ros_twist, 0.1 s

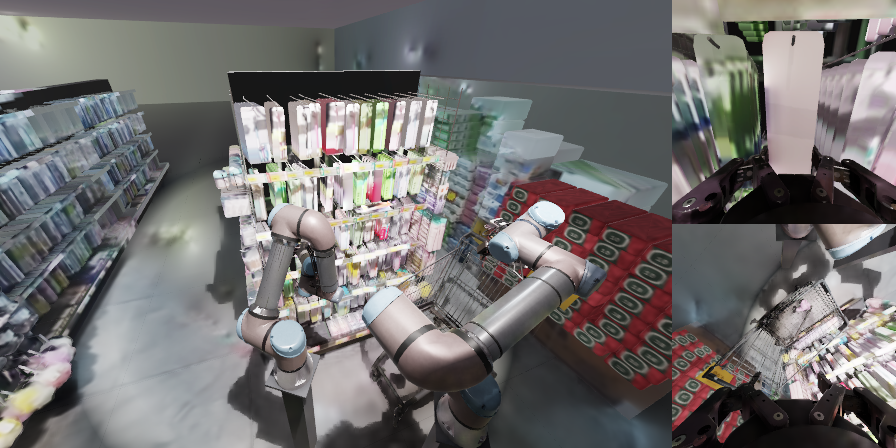R 376 -360 1214, 46 4 -89, 0 100 5, 88. L 586 509 938, 78 55 -31, 58 -82 0, 67. Camera -466 0 1823, 81 23 -54, 27 -96 0

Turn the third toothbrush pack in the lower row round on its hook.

right_twist: {linear: {x: 0.067, y: 0.221, z: -0.001}, angular: {x: 0.62, y: -0.09, z: -0.10}}
right_gripper: {position: 0.088}
left_twist: {linear: {x: -0.027, y: -0.017, z: -0.001}, angular: {x: 0.00, y: 0.00, z: 0.00}}
left_gripper: {position: 0.026}
